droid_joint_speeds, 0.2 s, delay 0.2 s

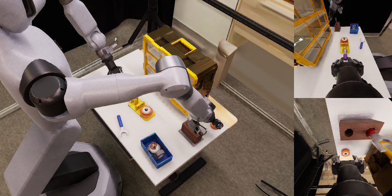R joints -147 -63 44 66 -30 -5 -3, 661 -375 43, 57 0 -82, 0 100 1, 71. L joints 145 53 -51 -90 -69 -24 15, 406 100 60, 6 -70 -71, -100 -9 0, 22. Camera -55 -728 1128, 38 50 -78, 79 -61 0

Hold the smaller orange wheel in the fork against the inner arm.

[-0.14, -0.05, 0.04, -0.17, 0.03, 0.02, 0.03, 0.19, 0.00, 0.00, 0.00, 0.00, 0.00, 0.00, 0.00, 1.00]
